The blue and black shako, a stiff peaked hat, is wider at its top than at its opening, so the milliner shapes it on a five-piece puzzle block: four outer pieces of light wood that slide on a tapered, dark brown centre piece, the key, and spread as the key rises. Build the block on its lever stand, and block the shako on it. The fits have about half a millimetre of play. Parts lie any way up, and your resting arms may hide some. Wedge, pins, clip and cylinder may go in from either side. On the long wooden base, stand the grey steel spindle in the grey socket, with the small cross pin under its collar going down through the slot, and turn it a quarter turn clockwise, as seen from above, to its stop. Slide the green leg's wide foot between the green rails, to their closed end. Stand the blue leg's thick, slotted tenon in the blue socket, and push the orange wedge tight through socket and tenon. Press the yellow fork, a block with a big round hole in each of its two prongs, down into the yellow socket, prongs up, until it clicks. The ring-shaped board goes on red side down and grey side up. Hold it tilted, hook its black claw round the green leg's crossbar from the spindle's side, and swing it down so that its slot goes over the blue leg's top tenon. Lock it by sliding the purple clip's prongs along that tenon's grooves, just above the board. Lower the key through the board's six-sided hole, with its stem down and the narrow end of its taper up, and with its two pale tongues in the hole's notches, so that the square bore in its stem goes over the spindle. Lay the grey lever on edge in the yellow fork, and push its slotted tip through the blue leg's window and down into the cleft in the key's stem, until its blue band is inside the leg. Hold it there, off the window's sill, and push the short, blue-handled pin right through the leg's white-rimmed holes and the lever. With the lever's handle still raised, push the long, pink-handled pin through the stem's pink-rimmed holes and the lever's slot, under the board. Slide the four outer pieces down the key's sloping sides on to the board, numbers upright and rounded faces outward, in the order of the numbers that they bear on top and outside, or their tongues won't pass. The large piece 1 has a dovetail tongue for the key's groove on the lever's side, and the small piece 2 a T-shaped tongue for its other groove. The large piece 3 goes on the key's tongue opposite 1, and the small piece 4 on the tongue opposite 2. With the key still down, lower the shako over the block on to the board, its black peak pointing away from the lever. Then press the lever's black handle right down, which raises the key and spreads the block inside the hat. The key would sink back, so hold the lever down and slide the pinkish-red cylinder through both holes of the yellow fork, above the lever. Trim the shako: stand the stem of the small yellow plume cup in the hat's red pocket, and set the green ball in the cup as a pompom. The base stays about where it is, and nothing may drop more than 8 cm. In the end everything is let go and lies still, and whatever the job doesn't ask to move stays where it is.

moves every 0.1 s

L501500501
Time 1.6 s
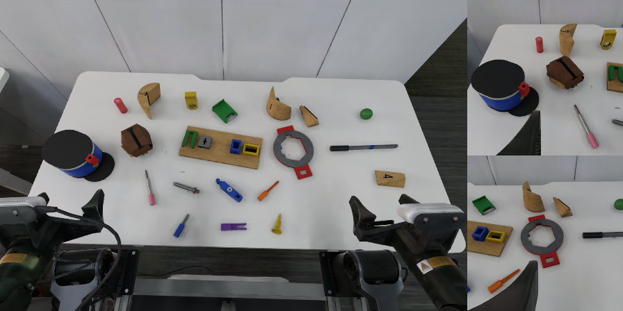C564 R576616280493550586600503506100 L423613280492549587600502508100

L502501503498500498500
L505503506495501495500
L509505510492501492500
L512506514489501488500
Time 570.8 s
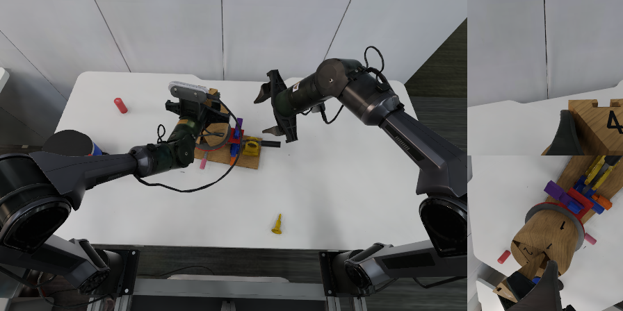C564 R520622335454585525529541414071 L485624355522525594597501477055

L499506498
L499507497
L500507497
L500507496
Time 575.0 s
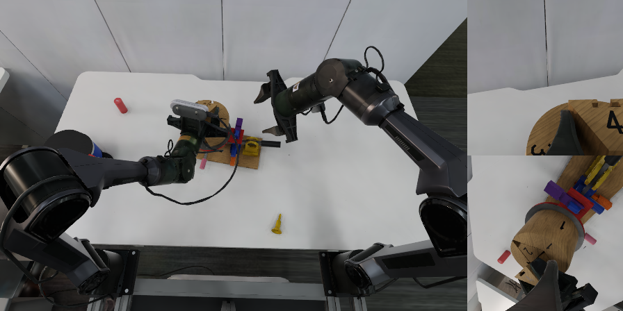C564 R520622335454585525529541414071 L484634351521525594597501477054

L500505498
L500506498
L500508498
L500507498
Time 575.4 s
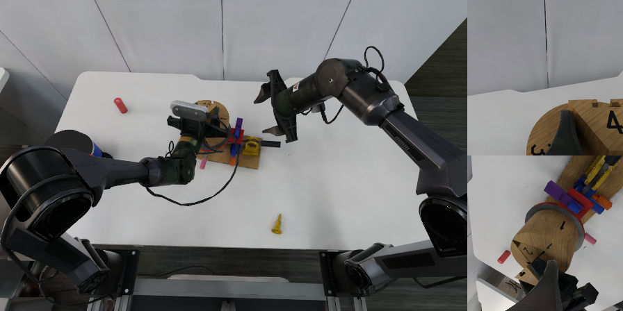C564 R520622335454585525529541414071 L484634350521523595597501478054

L500507498
L499507498
L500508498
L500507498
L500507498
L500507498
L500507499
L500506499
L500506499
L500506499
L500506499
L500505499
L500505499
L500505499
L500505499
L500504499
L499503499
L499503499
L499503499
L500503499
L500503499
L500502499
L500502499
L500502499
L500502499
L500502500
L500502500
L500498501499499500490
L499494503498498499490
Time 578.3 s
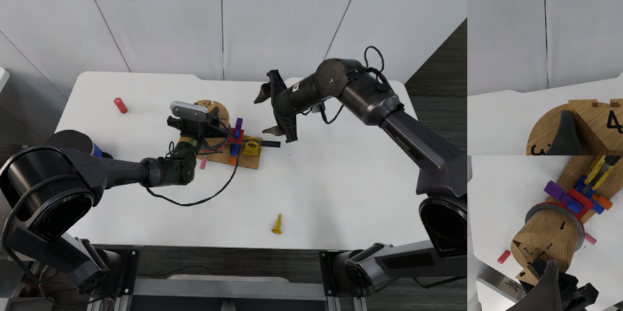C564 R520622335454585525529541414071 L484634350521523595598501478054

L500492504
L500490505498498500490
L500489504
L500490503
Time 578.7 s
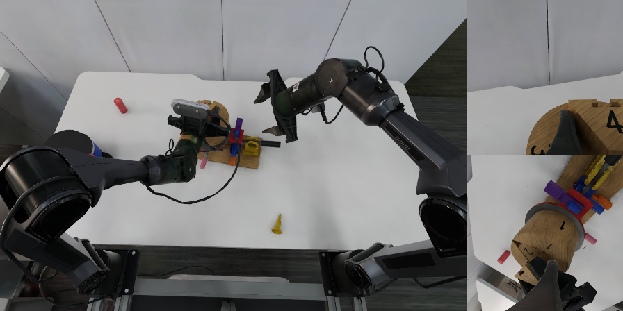C564 R520622335454585525529541414071 L484634351520526594598501479054

L500489502
L501489501
L501489501
L501489501
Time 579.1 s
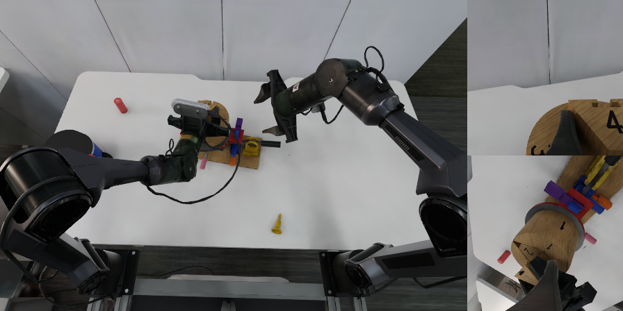C564 R520622335454585525529541414071 L484634351519527594598502479054

L500489501
L500489502
L501490502
L501490502
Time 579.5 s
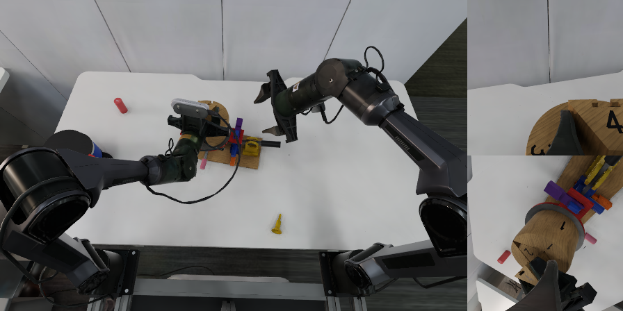C564 R520622335454585525529541414071 L484634351519528594598501480054

L501490502
L500491502
L501492502
L501492502503500499490
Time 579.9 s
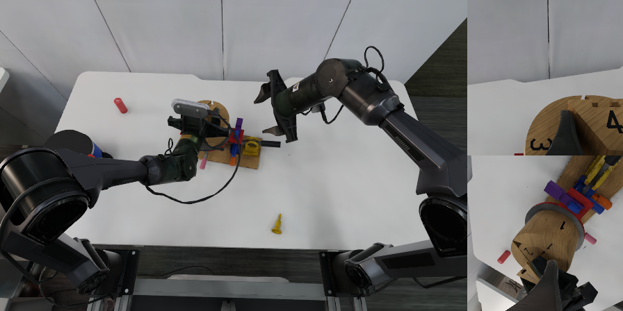C564 R520622335454585525529541414071 L484635350519530593598500480054

L500490502504500499490
L500490502504500499490
L500490502504500499490
L500491502503499499490
L500493502
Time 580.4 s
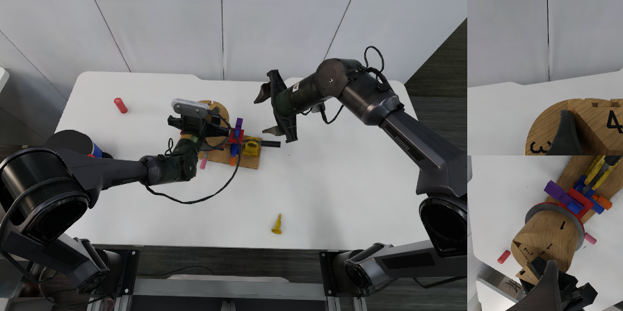C564 R520622335454585525529541414071 L484634351519529594598501480054

L500494502
L500495501
L500496501
L500497501
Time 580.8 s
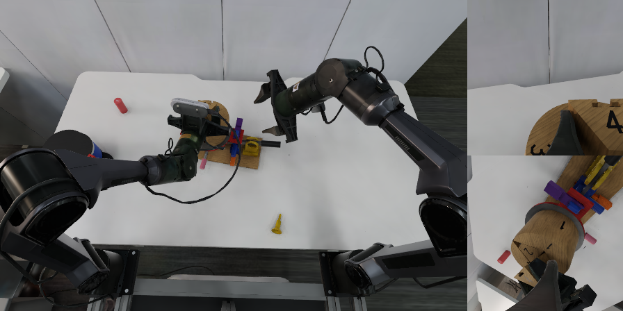C564 R520622335454585525529541414071 L484633351519528594598500480054

hold
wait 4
L500501499
hold
L500502499
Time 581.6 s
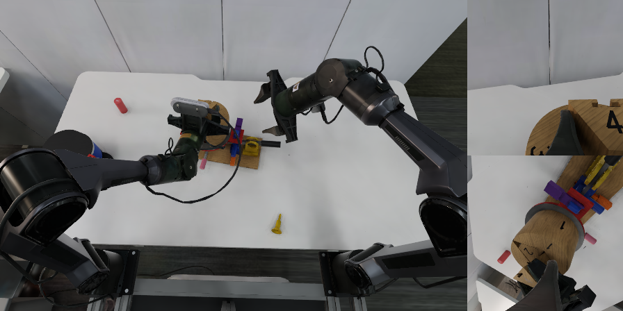C564 R520622335454585525529541414071 L484633351519527594598500480054

L499502499501500501490
L499502499
L499504498
L499507498
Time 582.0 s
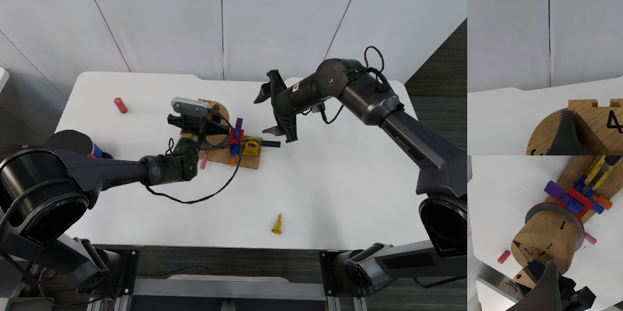C564 R520622335454585525529541414071 L484632351519526595598500481054

L499508497
L499510497
L499511497
L500512497
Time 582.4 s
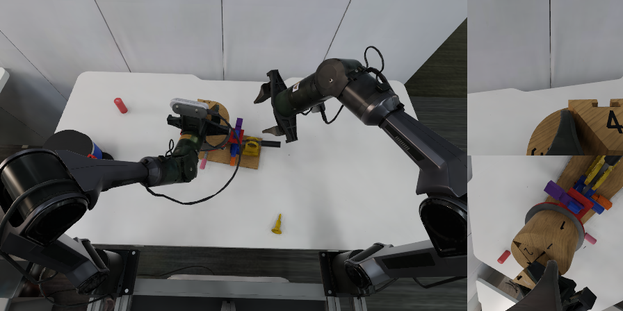C564 R520622335454585525529541414071 L484632351518525595598500481054

L500514497
L499515497
L499515497
L500513497
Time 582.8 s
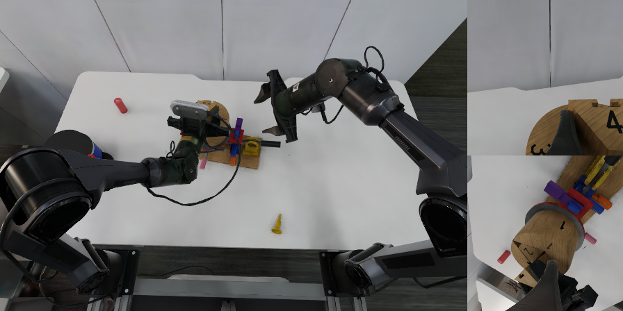C564 R520622335454585525529541414071 L484633350518524595598500481054

L500511498
L499511498
L499511498
L499511498
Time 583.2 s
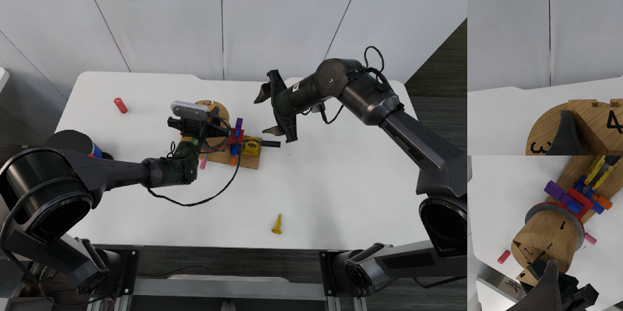C564 R520622335454585525529541414071 L484634350518525595598500481054

L500509498
L500505499
L500503499
L500503500
L500503500
L500502500
L500502500
L500502500
L500502500
L500502500
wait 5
L500504499
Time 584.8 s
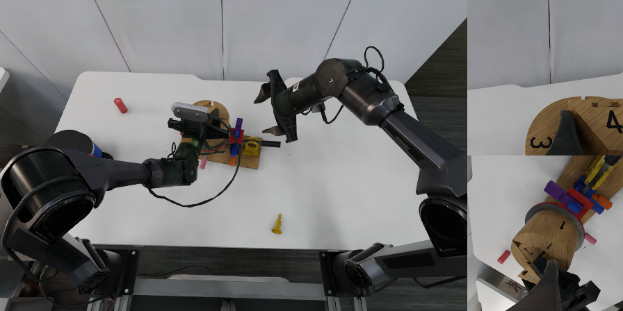C564 R520622335454585525529541414071 L484635350519525595598501481054

L500507498
L500507498
L500508497
L500504497
